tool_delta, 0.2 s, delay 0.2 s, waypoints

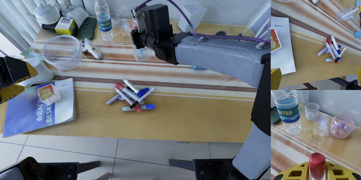R 14 397 449, -36 48 80, 90 -5 44, 16. L -297 328 184, 51 70 51, 75 -65 15, 93. Camera 545, 1 90 43, 100 -1 0

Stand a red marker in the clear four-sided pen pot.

R485494509501497500484 L500500500500500500500
